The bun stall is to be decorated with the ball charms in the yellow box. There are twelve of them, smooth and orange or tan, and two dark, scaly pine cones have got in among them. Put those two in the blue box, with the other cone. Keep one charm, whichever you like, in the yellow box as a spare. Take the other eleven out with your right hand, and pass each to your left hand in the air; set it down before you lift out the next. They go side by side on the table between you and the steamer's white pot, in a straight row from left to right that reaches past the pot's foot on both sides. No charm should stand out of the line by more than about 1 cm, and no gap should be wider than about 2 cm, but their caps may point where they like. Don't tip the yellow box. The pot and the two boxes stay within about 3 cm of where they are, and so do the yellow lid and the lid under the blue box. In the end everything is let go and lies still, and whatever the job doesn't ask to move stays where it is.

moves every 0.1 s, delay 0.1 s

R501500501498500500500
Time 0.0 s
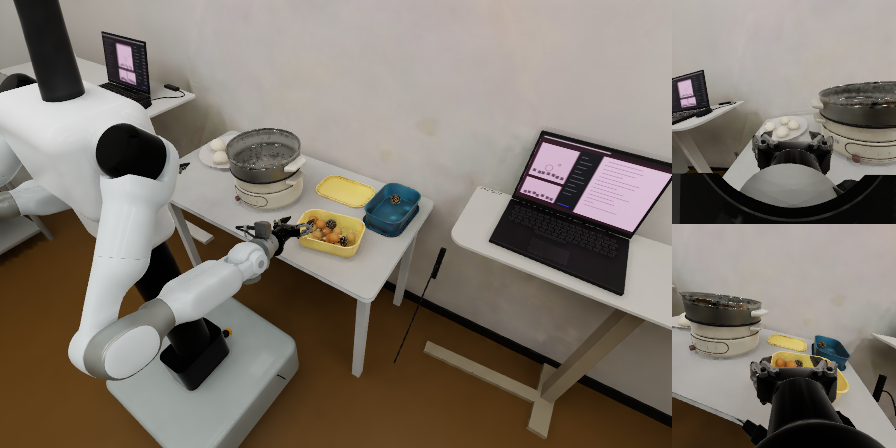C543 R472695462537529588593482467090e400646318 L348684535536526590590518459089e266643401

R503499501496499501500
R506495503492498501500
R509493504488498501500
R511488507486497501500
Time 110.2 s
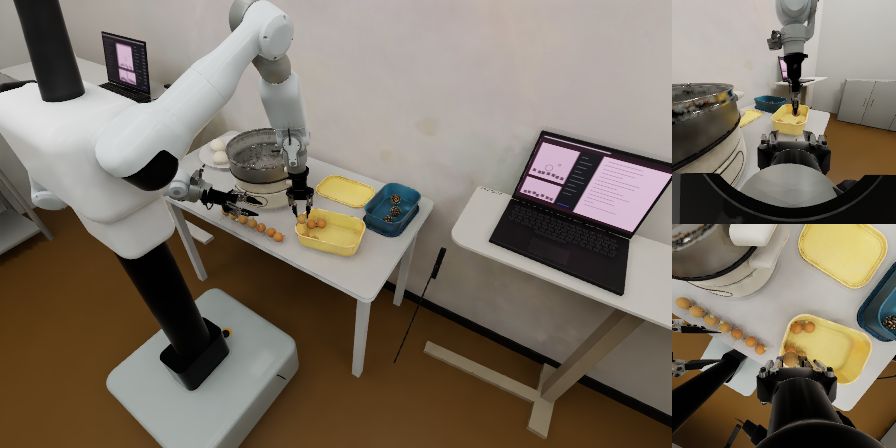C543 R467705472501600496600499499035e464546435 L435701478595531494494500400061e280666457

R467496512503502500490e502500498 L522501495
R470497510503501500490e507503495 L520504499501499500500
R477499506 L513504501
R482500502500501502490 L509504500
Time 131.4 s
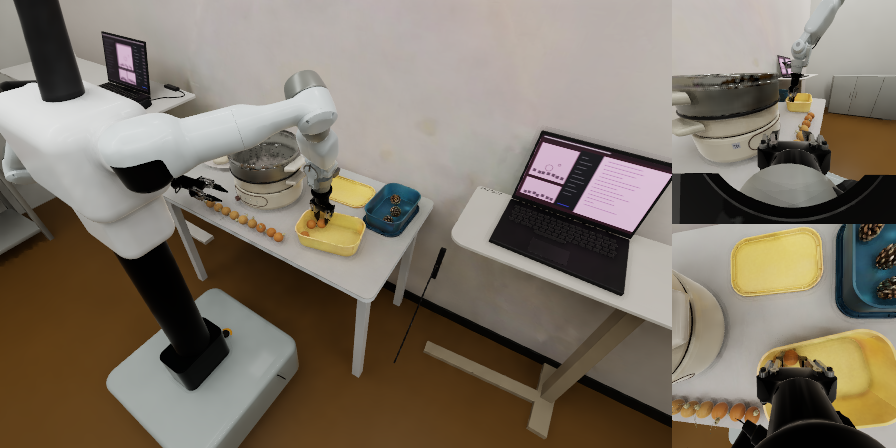C543 R486726488497598518584512447036e487578417 L396708504594532485483502401057e260649466

R501476496 L527495476
R503466496 L527494477499498500500
R500461496500499500490e505479475 L528493480500498499505
R497460495500498499490e504480475 L528491481500498499505
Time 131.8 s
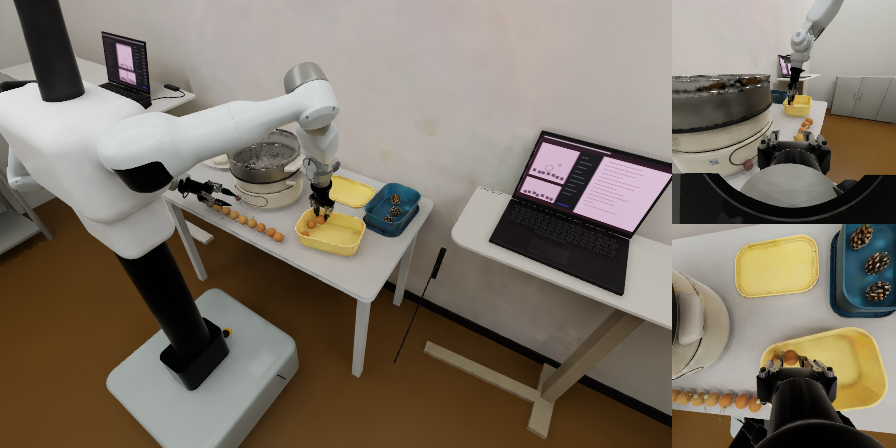C543 R487716484497599516585511448036e488573413 L406707496594532487486501401058e264653463

R496472500 L518494488
R490480499500495500490 L520492488500499499500
R482483494498491499490 L524493487500498499500
R474487494497488498490 L530489481500498498500
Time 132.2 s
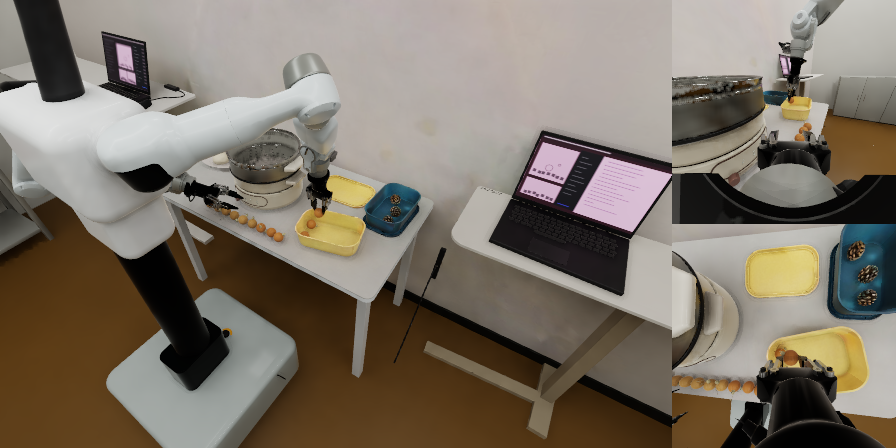C543 R482707483497599515588510454036e488567409 L415705490594532489489500401061e268657460

R469492494496486498490 L529491482501498499500
R467495494496486498490e487482521 L530490482500498499500
R467495494496486498490e485480524 L530490482500498499500
R468495494495485497490 L530491482500498499500
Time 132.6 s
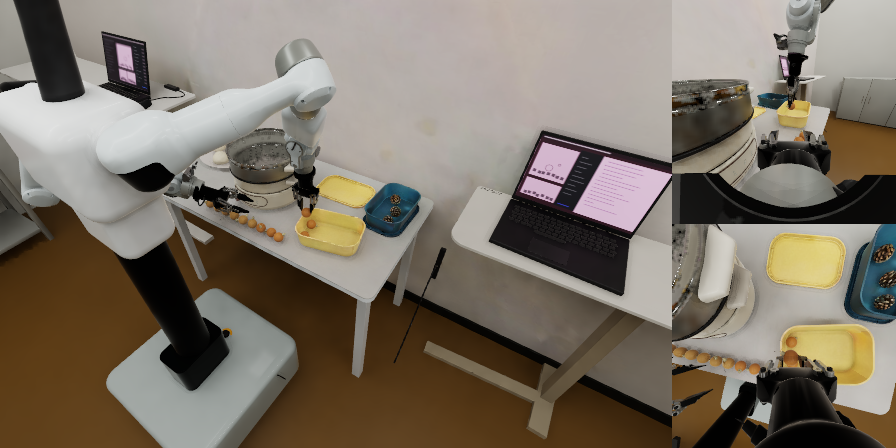C543 R470705479497600509595505470036e485562413 L426703483594532493492500400061e275663456

R468495494496485497490 L529491482500498499500
R467495495496486498490 L530494486
R468496495497488498490e479482526 L528496489500498499500
R479497499498492499490e479481524 L519498495e516508493
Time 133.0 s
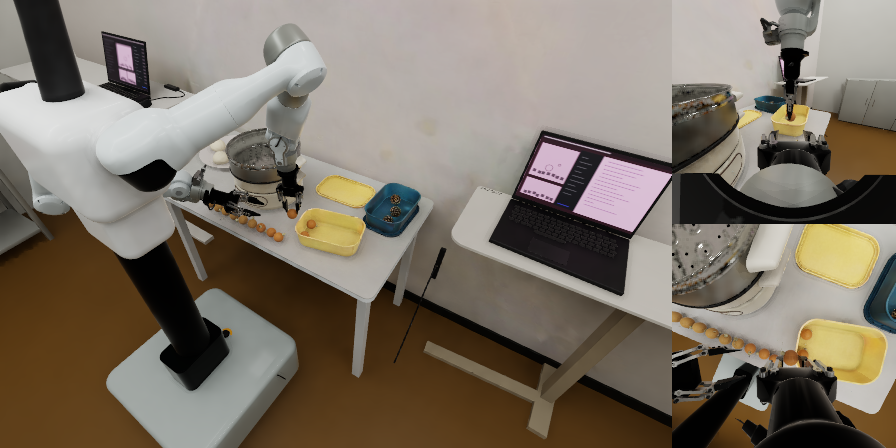C543 R457704477499600503599501488036e480557421 L437701477595532496495500400061e282667453

R485497498498494498490 L515501496
R487497500499496498490 L516503500
R483498500500497500490 L516503499
R486498501500497500490e486490513 L513503500
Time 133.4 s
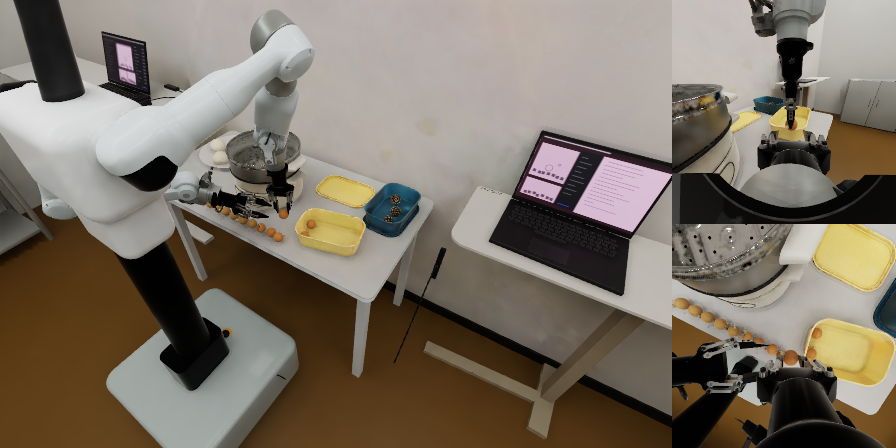C543 R451704476500600501600500494036e474553428 L443702476595531496495500400061e288670451

R492498501e486489512 L508502500
R496498501 L506501501
R495498501 L507501501
R492499501 L508501501
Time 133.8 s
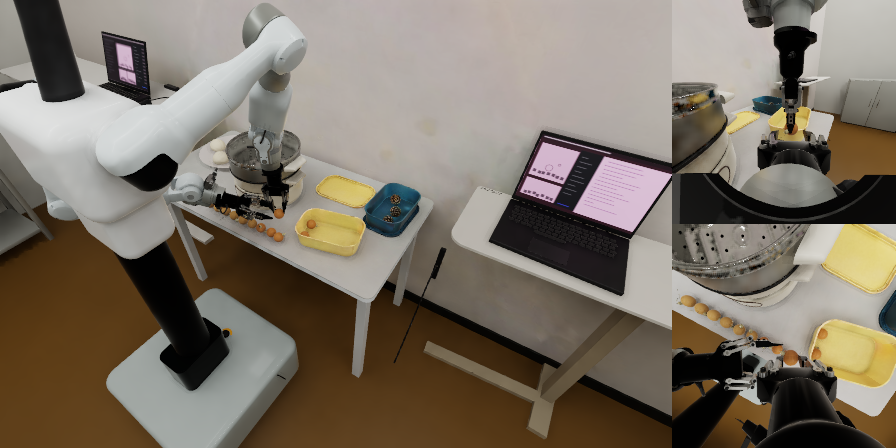C543 R449704476500600500600500495036e471551431 L446703476595532496495500400061e291671452

R491498502 L508501501
R491499501 L508501501
R494499501 L506500501
R497499501 L503500501
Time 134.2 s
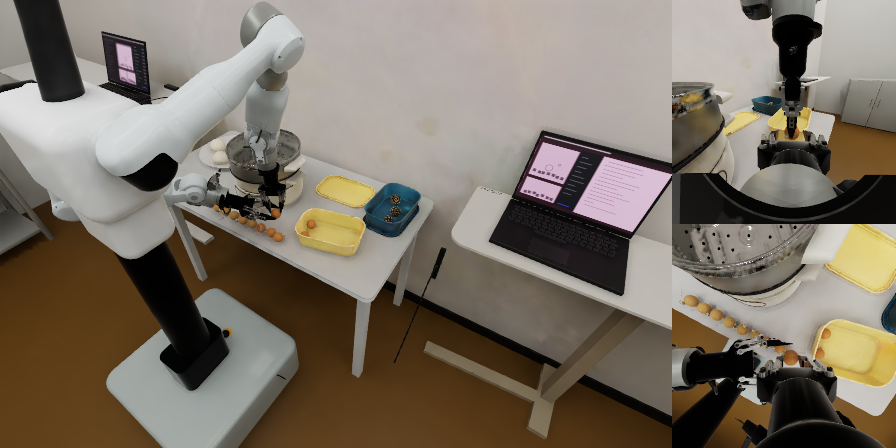C543 R446704476501600501600499495036e470551432 L449704475595531496495500400061e293672452

L502500501e500499506
L501499501e499499506
hold
L501498501
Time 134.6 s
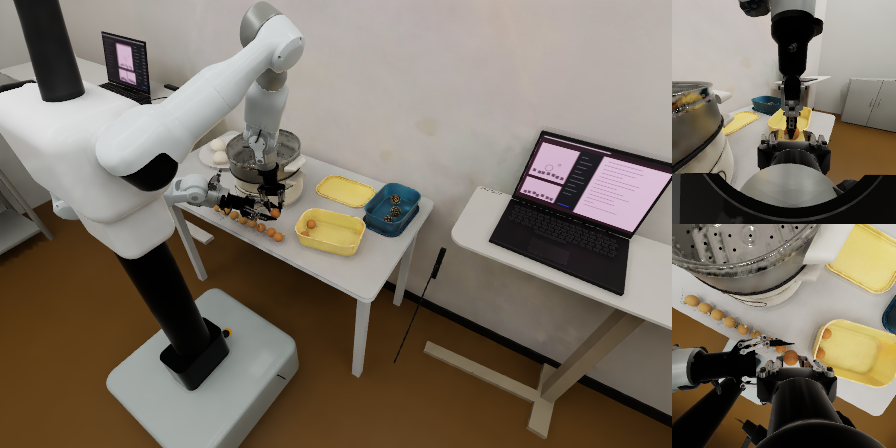C543 R446704476501600501600499496036e470551432 L449704475595532496495500400061e294672453

L501498501
L501498501
hold
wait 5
L500500500500500500462
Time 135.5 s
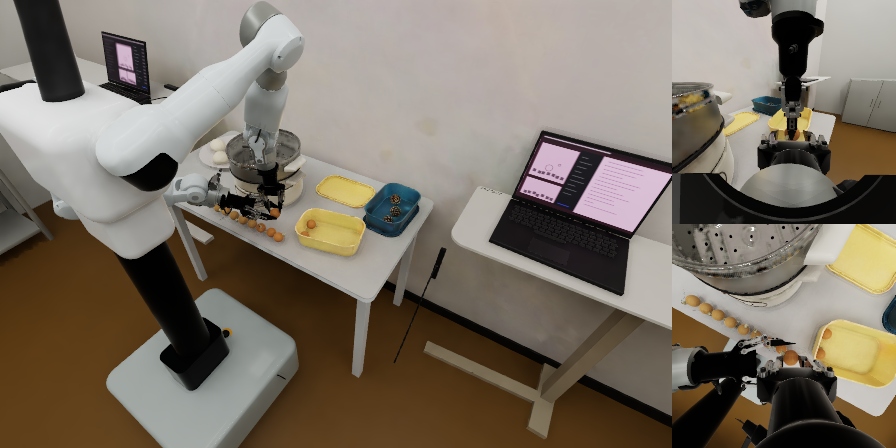C543 R446703476501600501600499496036e470551432 L449704476595531496496500400061e294672453

L500500500500500500462
L500500500500500500473
L500501501500500500489
L500501501500500500489
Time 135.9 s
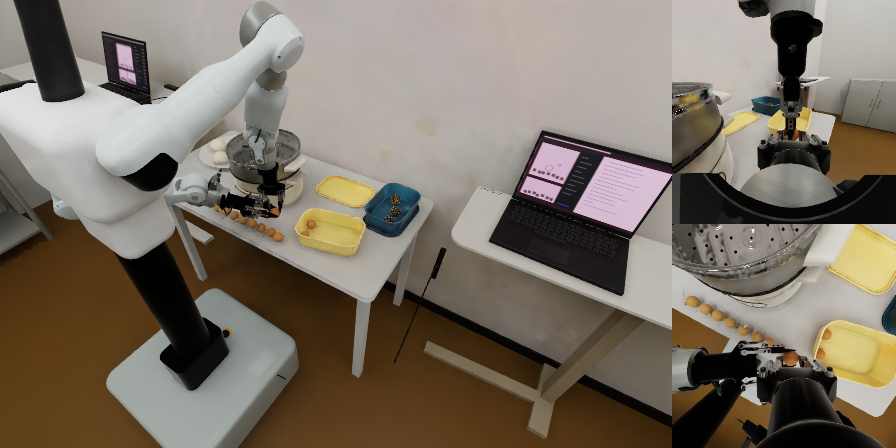C543 R446703476501600501600499495036e470551432 L449704475595531496495500400036e294672453

L500501501500500500489
R500500499499500500514
R500500499499500500510
R500499500500500500507 L499504501
R500498501 L499508500
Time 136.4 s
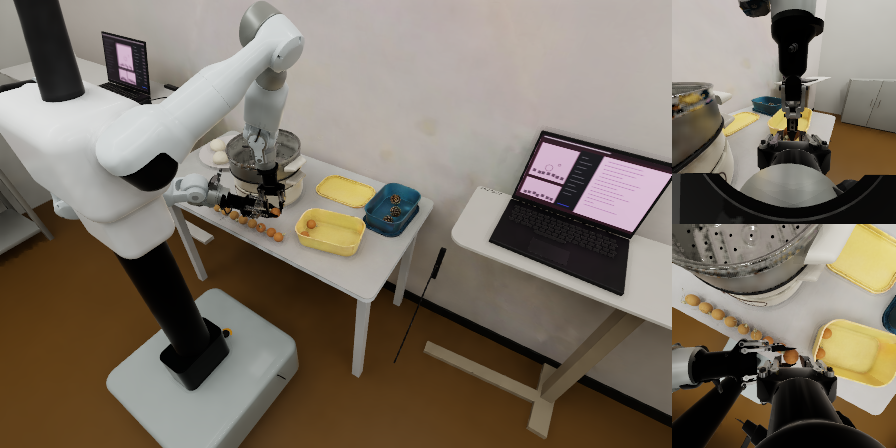C543 R445703476501600500600499496044e469551432 L449704476595531496495500400036e294672454

R500496501 L496514501
R501495501 L493518503
R502494501 L484517507500501501490
R502494501 L477515509e483493509
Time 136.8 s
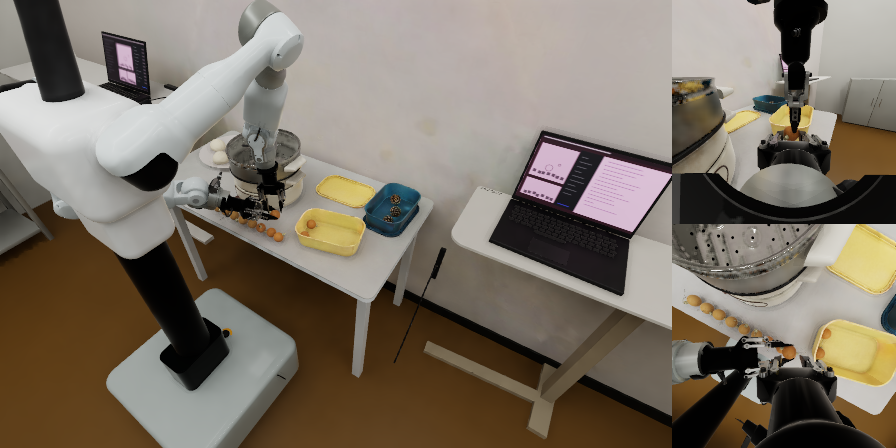C543 R446702476501600500600499496044e469550431 L447709478595531495495501400036e292671455

R503494502501498500500 L472510512500502501490
R504495502501497501500 L469508511
R506495502501497501500 L468506513499502501490
R509496502501496500500 L468506511498503501490
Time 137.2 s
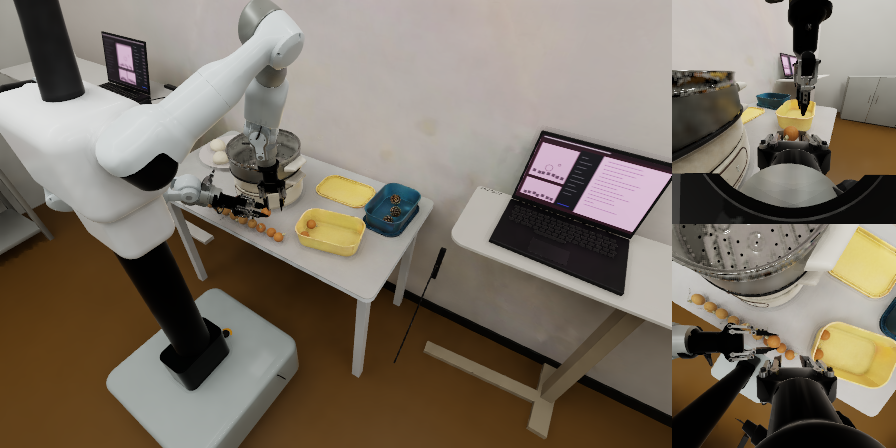C543 R446700476500600501600500500044e470548430 L435711485595531493492501400036e284667459

R511498503501495500500e496493500 L468505512
R512499504501495501500e494493502 L467506512499502500490
R516501505501493500500 L467506510499503500490
R516502505502492500500 L467507513
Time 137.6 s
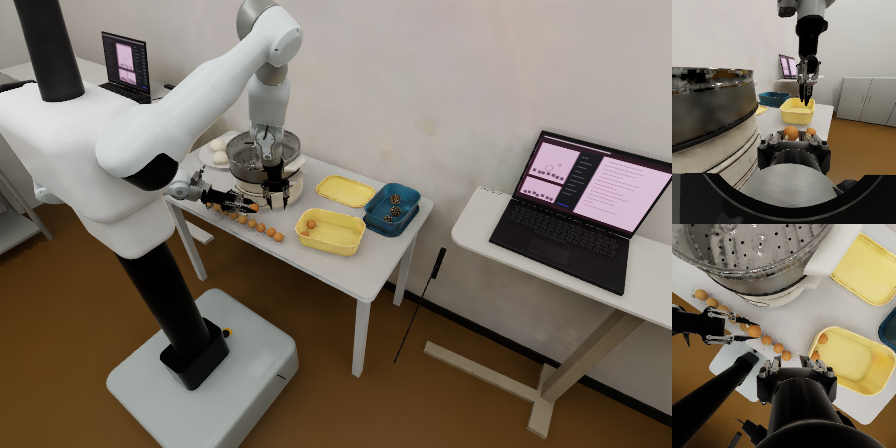C543 R450700478498600503600502510044e470547429 L424711492595530490489501401036e276662463

R515504503502493500500 L467508513499502502490
R515506502501493501500e495498504 L467508511499502502490
R514506503501493501500e492496507 L467507513499502501490
R518504503501492499500 L466508511
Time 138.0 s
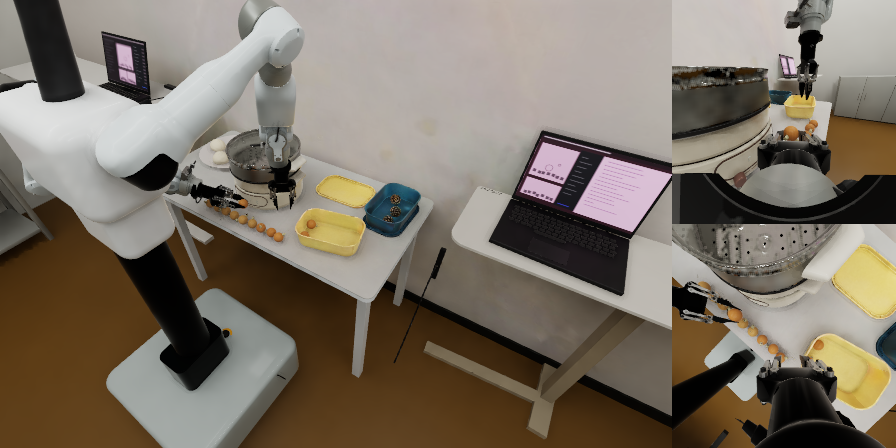C543 R455702479496600505598503521044e470547429 L412711498594530487486501401036e269657466

R516503504502492500500 L466508513499502501490
R516504504502493501500 L467508511499503501490
R515505503501493501500e499502503 L467508513
R515506503501493501500e498502505 L466508513499502502490e489490500
